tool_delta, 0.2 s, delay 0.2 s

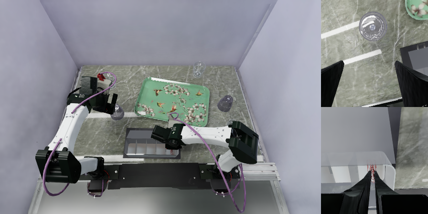R 72 900 306, 3 92 39, 100 -2 -3, 5. L -274 780 466, 15 83 54, 96 1 -29, 86. Camera 948, 1 86 52, 100 -1 0

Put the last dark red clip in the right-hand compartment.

R501498499501500500496 L500500500500500500500
